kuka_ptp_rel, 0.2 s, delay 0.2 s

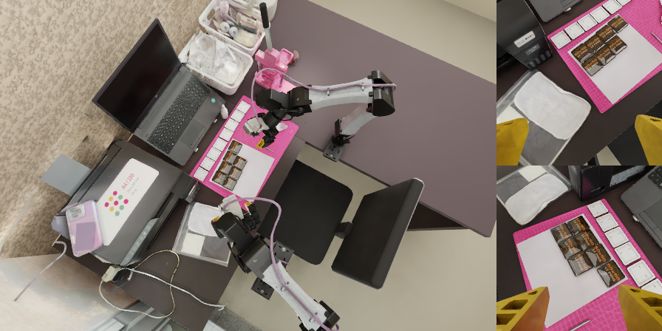R joints 27 83 61 -28 -27 -28, 304 -73 186, 31 66 -68, 91 -42 0, 59. L joints -16 54 58 -57 12 15, 229 206 230, 51 -36 -78, -58 -82 0, 94. Camera 145 247 1147, 13 -22 -97, -87 -49 0

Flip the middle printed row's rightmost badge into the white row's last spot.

END
